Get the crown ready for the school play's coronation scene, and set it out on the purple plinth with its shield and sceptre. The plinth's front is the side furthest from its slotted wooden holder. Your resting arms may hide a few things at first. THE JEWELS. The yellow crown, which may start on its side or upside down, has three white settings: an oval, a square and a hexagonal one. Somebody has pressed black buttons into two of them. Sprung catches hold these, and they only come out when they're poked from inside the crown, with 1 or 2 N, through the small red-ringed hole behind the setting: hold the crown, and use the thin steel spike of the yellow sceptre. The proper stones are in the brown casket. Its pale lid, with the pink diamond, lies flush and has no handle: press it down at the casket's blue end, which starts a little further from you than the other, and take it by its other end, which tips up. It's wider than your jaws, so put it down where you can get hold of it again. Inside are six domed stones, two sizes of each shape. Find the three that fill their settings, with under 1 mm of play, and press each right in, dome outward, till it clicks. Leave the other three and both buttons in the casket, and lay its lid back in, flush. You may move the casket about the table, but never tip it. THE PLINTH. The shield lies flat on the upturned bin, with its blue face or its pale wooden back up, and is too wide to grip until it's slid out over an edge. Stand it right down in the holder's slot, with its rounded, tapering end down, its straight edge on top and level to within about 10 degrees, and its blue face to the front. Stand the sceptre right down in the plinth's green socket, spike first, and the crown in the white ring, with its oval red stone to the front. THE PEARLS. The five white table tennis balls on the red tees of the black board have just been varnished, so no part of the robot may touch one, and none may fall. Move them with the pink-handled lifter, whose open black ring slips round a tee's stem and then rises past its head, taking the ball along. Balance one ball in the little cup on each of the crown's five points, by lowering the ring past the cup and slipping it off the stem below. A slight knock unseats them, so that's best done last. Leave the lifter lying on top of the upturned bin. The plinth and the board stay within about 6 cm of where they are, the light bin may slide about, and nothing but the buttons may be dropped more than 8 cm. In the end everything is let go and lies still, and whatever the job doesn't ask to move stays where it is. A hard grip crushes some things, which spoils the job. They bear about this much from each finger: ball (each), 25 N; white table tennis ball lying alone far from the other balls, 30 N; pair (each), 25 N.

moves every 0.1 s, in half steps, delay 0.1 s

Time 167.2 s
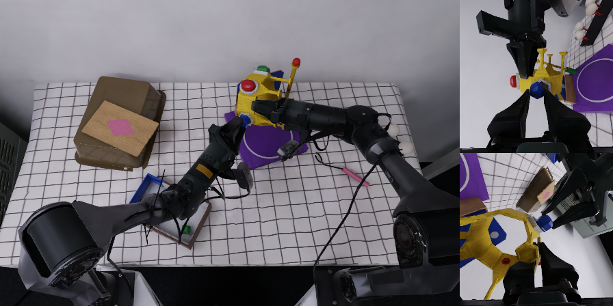C566 R517647344414530541450438439005 L511655337556503583523595481025

L502512501
L500508500
L500506500
R499498497 L500506500
L500504500
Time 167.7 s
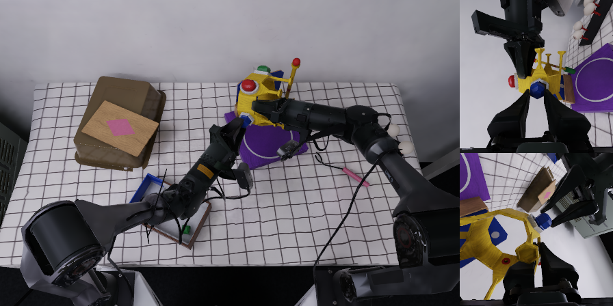C566 R517647345414530541450438440005 L511656337556504583523595481025

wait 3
L499504497
L500506496
L500506500
L499506502
L498502504
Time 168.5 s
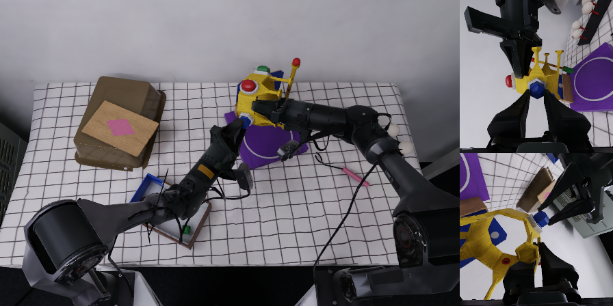C566 R517647344414530541450438439005 L511657337556505583522595480025

L500500504
hold
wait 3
L500500504
L501498507
L501498507
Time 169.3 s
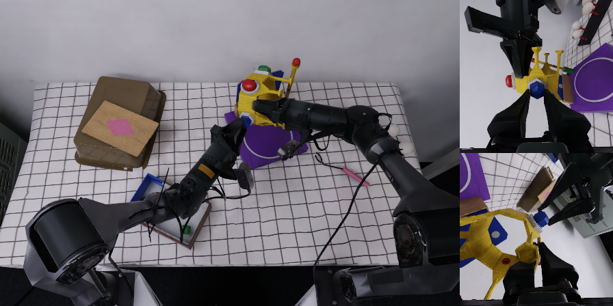C566 R518647345414530541450438440005 L512657338556504583522595480025

L502498510
L501500512
L501500512
L502500510
L502500510
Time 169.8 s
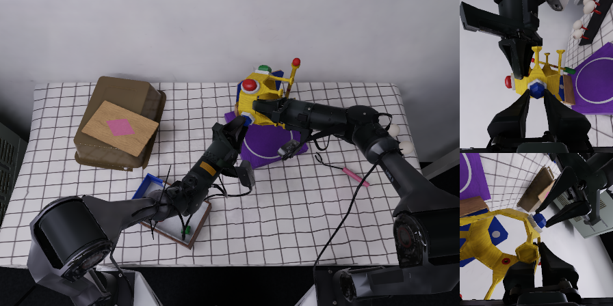C566 R518647345414530542449438440005 L513657339556504583522596481025

L500500509
R497498497 L499498506
R495498496 L499498506
R495498496 L498498505
R496498494 L498500505
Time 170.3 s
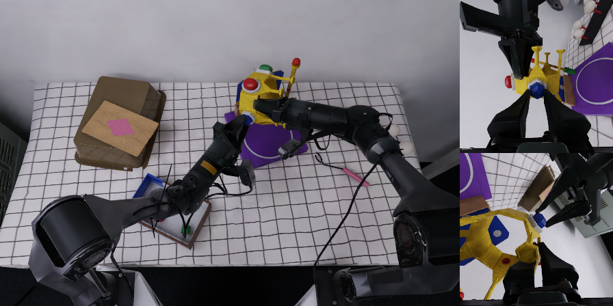C566 R518647346414530542449438440005 L513657340556504583522595481025

R496500494 L498500504
R496500494 L498500504
R496500494
R496498494
R496500494
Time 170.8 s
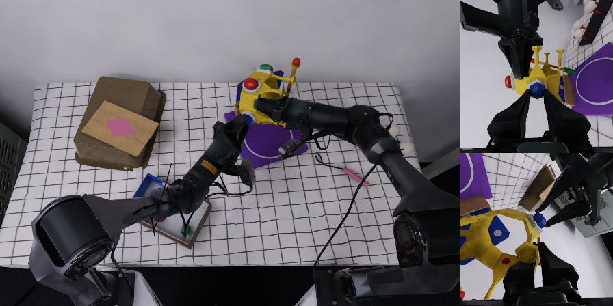C566 R519647346415530543449439440005 L513657340556504583522595480025

R496500494
R495500496
R495500496
R495500496 L499500502500498500514
R495500496 L499500502500498500513
R497500497 L499498502500498500508
R504502502 L501496498
R504504502 L501496498
